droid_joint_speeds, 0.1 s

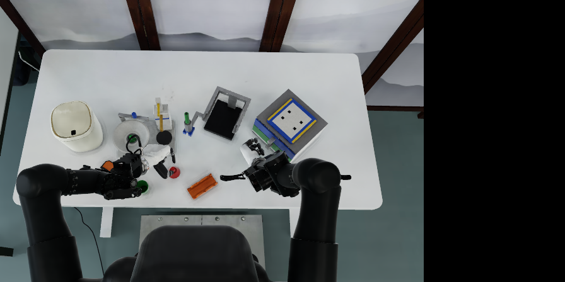R joints 98 -8 -60 86 -129 15 -11, 449 -250 58, 25 -75 -61, 22 66 -72, 57, tips -55 116 179, -60 191 193, -61 125 142, -81 131 131, -100 135 121. L joints -91 18 43 -89 31 25 13, 397 75 47, -18 -63 -75, 98 -13 -13, 30, tips 44 109 194, 51 168 207, 49 121 147, 71 121 140, 92 120 134. Camera 59 -41 1165, 36 -1 -93, 0 -100 1

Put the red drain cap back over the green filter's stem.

[0.00, 0.00, 0.00, 0.00, 0.00, 0.00, 0.00, 0.32, 0.000, 0.000, 0.000, 0.000, 0.000, 0.000, 0.000, 0.000, 0.000, 0.000, 0.000, 0.000, 0.000, 0.000, 0.000, 0.12, -0.06, 0.01, 0.13, 0.03, 0.03, -0.05, 0.62, 0.000, 0.000, 0.000, 0.000, 0.000, 0.000, 0.000, 0.000, 0.000, 0.000, 0.000, 0.000, 0.000, 0.000, 0.000]
